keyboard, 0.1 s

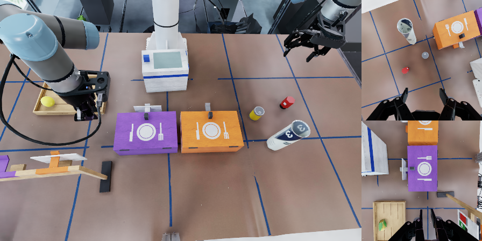R -272 522 269, -1 100 0, 9 0 -100, 26. L 487 477 518, 0 100 0, -96 0 29, 87. Camera 793, 4 90 43, 100 -5 0

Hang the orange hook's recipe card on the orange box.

R> a8 r4 s8
